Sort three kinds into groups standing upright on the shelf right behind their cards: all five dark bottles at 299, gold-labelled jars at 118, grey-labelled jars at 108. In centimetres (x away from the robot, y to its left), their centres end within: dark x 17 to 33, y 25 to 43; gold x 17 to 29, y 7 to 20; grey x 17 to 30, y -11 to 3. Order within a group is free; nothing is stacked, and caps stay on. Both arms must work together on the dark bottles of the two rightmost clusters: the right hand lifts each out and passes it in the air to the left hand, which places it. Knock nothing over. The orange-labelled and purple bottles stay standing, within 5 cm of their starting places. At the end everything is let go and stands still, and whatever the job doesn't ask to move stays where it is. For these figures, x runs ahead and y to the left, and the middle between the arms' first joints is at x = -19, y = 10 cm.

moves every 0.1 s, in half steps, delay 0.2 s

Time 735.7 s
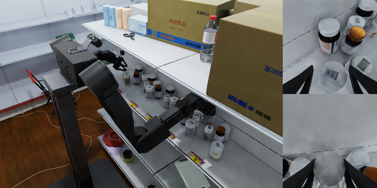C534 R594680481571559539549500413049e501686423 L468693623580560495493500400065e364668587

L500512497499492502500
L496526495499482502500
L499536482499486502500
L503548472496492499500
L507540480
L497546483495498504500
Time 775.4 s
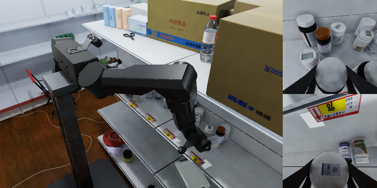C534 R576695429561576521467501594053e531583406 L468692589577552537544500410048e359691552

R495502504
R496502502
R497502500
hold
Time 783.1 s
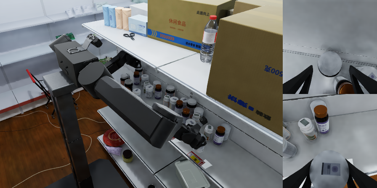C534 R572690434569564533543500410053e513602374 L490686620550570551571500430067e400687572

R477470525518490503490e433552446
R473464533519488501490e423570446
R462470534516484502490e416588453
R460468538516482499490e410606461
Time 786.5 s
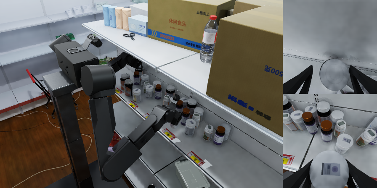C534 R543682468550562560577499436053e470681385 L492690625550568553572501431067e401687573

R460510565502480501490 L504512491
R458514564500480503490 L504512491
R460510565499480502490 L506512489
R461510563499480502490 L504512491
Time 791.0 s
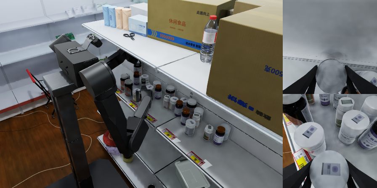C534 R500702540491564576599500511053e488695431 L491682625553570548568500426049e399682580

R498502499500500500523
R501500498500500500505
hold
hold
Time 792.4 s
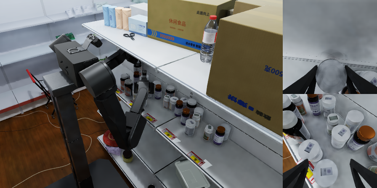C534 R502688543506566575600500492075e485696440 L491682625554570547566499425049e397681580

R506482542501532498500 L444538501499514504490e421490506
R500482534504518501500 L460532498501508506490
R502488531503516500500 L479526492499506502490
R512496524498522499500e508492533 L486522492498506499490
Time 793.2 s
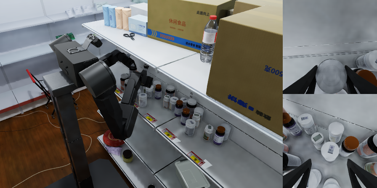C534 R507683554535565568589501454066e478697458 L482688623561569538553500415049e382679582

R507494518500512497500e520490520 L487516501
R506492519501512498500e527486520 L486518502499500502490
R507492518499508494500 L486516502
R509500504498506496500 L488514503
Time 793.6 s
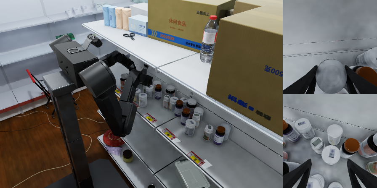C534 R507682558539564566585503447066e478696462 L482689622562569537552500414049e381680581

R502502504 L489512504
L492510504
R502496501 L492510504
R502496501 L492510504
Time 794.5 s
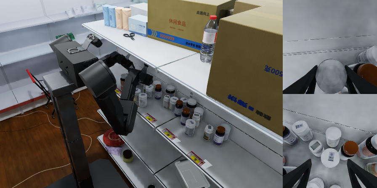C534 R508682559543564563583500444066e480695464 L480691622562569537552500414049e379680580

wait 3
L500500500500500500530
L500500500500502500530
L500500500500502500526
L498502499499500502507
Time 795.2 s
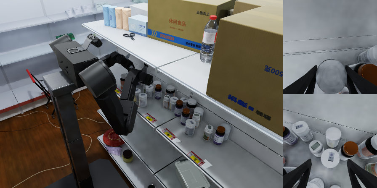C534 R508682559543564564583500444066e480695464 L480691622562569537552500414061e379680580

hold
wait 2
L501484498
L501466498
L501442496502506497500
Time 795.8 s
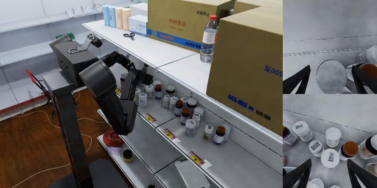C534 R508682559543564564583500444066e480695464 L480691622562570536551499414076e379680581

Re528490496 L503424490505512494500
Re534488495 L500434480508514493500
L504450468506516492500
R505508494 L508472446502520494493
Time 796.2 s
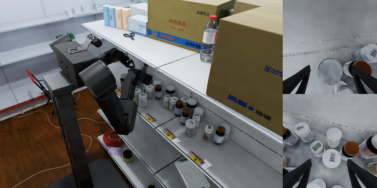C534 R507681559543563564583501444066e481695464 L479683621563570534548500412076e379678583

R502506497 L508484439502520494493
R502518497496506505500e518494496 L508502432501520496492
R502528497496510505500e517494497 L510510433502520497500
R497526500494504501500 L511506448500514497500
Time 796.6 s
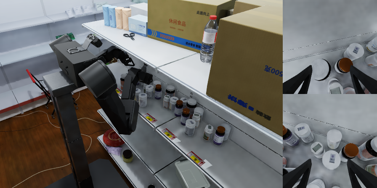C534 R508681559543564564582501443066e484694464 L480678613569567527537500407069e377677583

R496522505496506499500 L511508451500512497500
R498524503496508502500 L510508456500512497500
R495530504495508504500 L511514451498512499500
R491524506498506503500e505496506 L511512458498510496500
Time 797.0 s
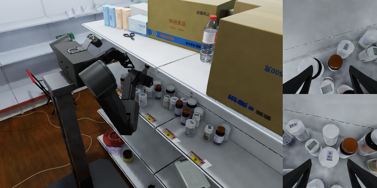C534 R509686558546566559579500438066e485694464 L481679606572566523529501404066e375678582

R488518503e513494502 L512506464498508496500
R489516504496500499500 L509508467497508498500
R500512500497504500500 L509506467497508498500
R500512503 L509508467497506498500
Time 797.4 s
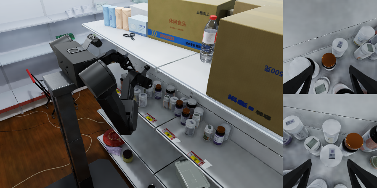C534 R508690559547568556576502435066e484694464 L482680602573565520525501403066e374678581

R499510502497504500500e514494505 L509508464497508498500
R497514500e515492503 L512508464497508498500
R496506505 L510506470498506499500
R503502502 L509504474
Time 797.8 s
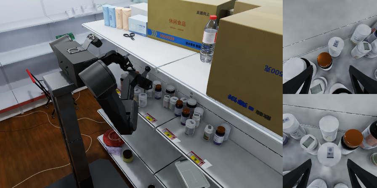C534 R508692558547570554574502433066e484693464 L482681599574565517522501402066e374679580

L508502479
L507502480
L506502482
L505502486
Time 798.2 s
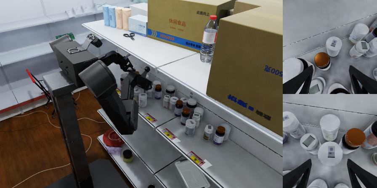C534 R508693559548570553574501433066e485693465 L483682597574565516521501402066e374679580

L502500494
L502500497
hold
hold
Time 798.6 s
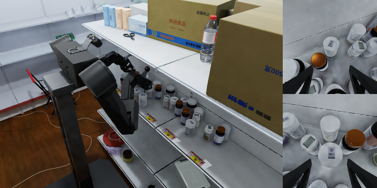C534 R508693559548570554574501433066e486693465 L483682596575565515520500402066e375680579

hold
hold
R507510508
R515518516
R518526516497504500500
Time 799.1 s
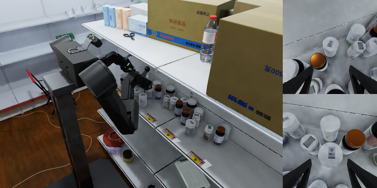C534 R508693559548569554574501433066e486693465 L483682595575565515520500402066e375680579

R518528513
R511524508e513494502
R505518506e514492501
R501502508
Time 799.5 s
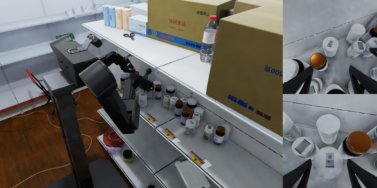C534 R511698561549570552573500432066e487692466 L483682595575565515520500402066e375680579

R503504500
R500504497
hold
hold
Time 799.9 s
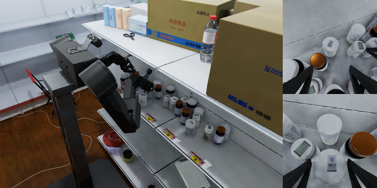C534 R512699563549570553573500432066e488691466 L483682595575565515520500402066e375680579

hold
R498502499500500500460
R498502499500500500460
R498500499500500500460
R498500499500500500460
R500500500501500498460
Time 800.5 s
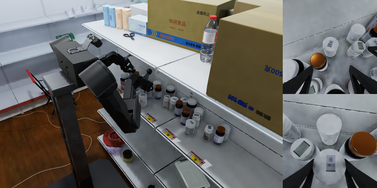C534 R512699563549570553573500432052e489691466 L483682595575565515520500402066e375680579

R500482500
R500466500
R497448498503496500490
R497432500505494496490
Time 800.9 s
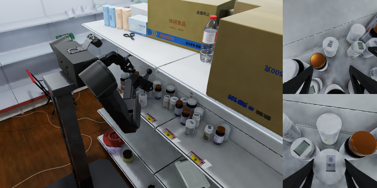C534 R511699562548571552573500432052e489691466 L483682595575565515520500402066e375680579

R493424492508490493490e538480498
R485426487510486493490e540482490
R488428479510484493490
R491428476509484494490
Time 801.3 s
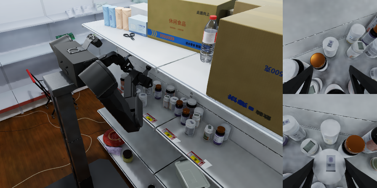C534 R510690560546570554576500435052e493689466 L483682595575565515520500402066e375680579

R498430476511484496490
R506432475512486494490
R509454482509494494490
R508472493507500498490
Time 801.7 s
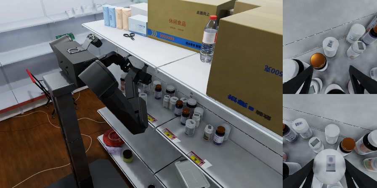C534 R508680555541567562583500444052e499687462 L483682595575565515519500402066e375680579

R503486502
R503488502
R503486502
R503488502
R503488502
R502492501
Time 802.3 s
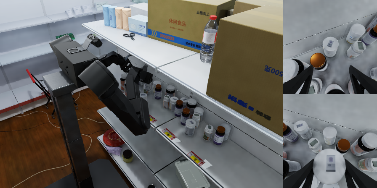C534 R509677553542565563584500445052e501686459 L483682595575565515519500402066e375680579

R500494500
hold
hold
hold
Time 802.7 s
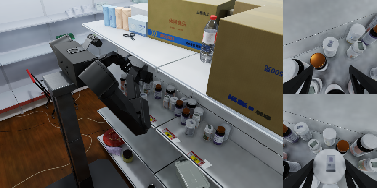C534 R509675553542564564584500445052e502686459 L483682595575565515519500402066e375680579

hold
R511494488500498500490
R522488474500496500490
R537490460498496499490 L517504490
R546500452 L533510482499500502500
R540522452497498500490 L553512469498502503500
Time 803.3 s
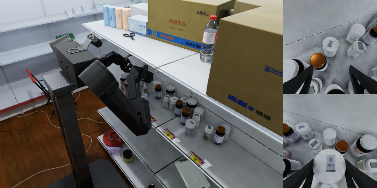C534 R510674551539565565585501448052e503685456 L484682595575565515519500402066e376680579

R532538454 L559514474498500506500
R527558450494500501490 L560518472497500508500
R515570449492500504490e502500427 L560520472497500508500
R513570452492500504490e500498433 L560520472498500506500
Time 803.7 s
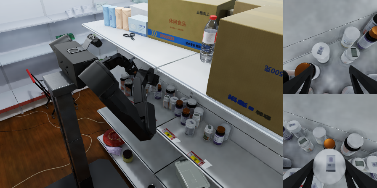C534 R519676543539564567586500449052e508683445 L493684589573566513518500402066e385683578

R514566453492498501490 L562520473498498506500
R508572459491496506490 L560522472498498509500
R515570459491500506490 L556522474498500509500
R518550469493502502490 L537514487
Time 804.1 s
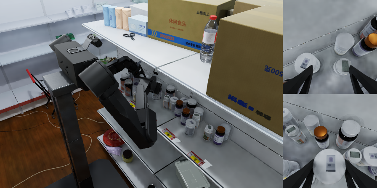C534 R521686536537565566587501451052e508683433 L505688582571570513518500402066e398685575

R514540478493502502490 L529514494
R506536485495500504490 L528514496499498504500
R507538483495500504490 L533512489
R510540480493502502490 L529508491499498504500
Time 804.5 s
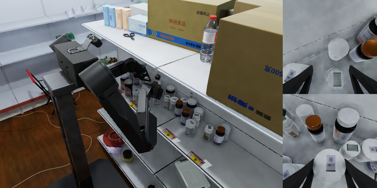C534 R523692532536566566588500452052e507683427 L512690579568572512518500402066e406685573

R506532482493502502490 L516508499e516490509
R504526488493502502490 L513506499e512490511
R503524490 L510506503
R504526488 L511510506
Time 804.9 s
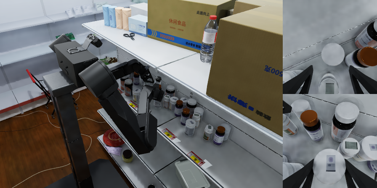C534 R525695531535567565588500452052e507683426 L517692576567573512518499402066e411685572

R504526488 L511510506
R502528487 L514506501499498504500
R503528485495500504490 L516504499
R502524487 L512502501
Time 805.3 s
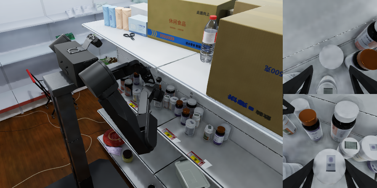C534 R525695531536567565588500452052e507682425 L519693575567574512518499402066e413684573

R505522486 L504504505
R501520488 L500504507
R500520490 L500502507
R500520490 L500502507
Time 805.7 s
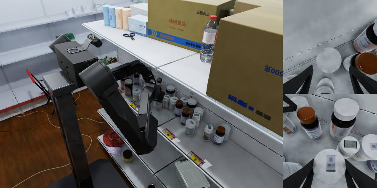C534 R526696531535568565588500452052e507682425 L521693575566574512518499402066e415684572

R500518490 L500502507
R499514492 L501500506
R501508496
R498504499
hold
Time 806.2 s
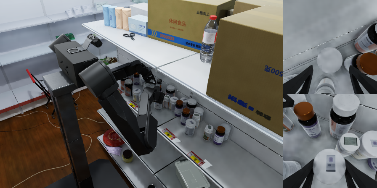C534 R526698530535569564588500452052e506682424 L521694575566574512519499402066e415684572

hold
hold
R500500500500500500526 L510510503
R500500500500500500526 L521518505
R500480500500500500524 L525526503
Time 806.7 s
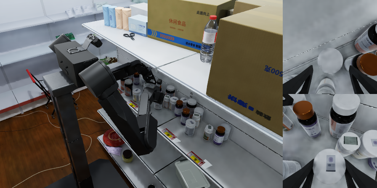C534 R526699529535569563588500452053e506682424 L521694576566574512519499402066e415684572

R500460500500500500506 L523528499
R500438497 L514526498
R502424494506502495500 L507524498
R508430479508504493500 L504512495
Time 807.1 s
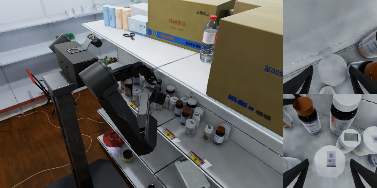C534 R524697528533572561588501452076e507682424 L525698577566574513520499402066e417683572

R511440468508506493500 L500506493
R526460452506510495500 L502502491
R534470448506510495500 L502502491
R535490442504512498500 L502502491
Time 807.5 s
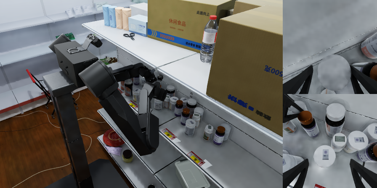C534 R527687523537569562586500448076e509680420 L525700578565574513520500402066e418683572

R537494443504512498500 L500502493
R538494446504512498500 L499502494500502500460
R539496444504512495500 L500500497500502500460
R539496444502512497500 L500500497500500500460
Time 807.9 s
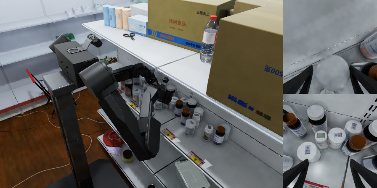C534 R534685512543567560581500441076e508676410 L526700577566574513520499402060e418683572

R537500443501510498500 L500500500500500500460
R542496446504512498500e479488455 L501500498500502500460
R541500444502512497500e478490456
R540502445504512498500 L498480499
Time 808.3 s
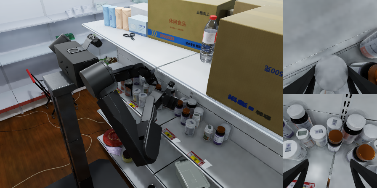C534 R542685501549565558576500435076e506672400 L526700577566574513519500402052e418683572

R545506439500514497500 L500462500
R549506440500514497500 L500438500
R546506444501512498500 L505414504500502493490
R547510440501514498500 L505402504501506488490
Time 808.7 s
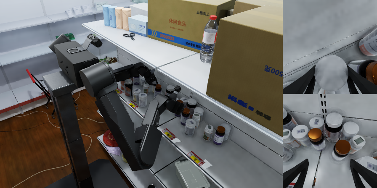C534 R550685490555562555571500429076e502669392 L525698576563577512519500402052e419683572

R545510442501514498500 L498406509503506490490
R527510463498508499500 L496438512503502492490
R525514469498508499500 L491446513503500492490
R523514472501506498500 L485452514502500494490
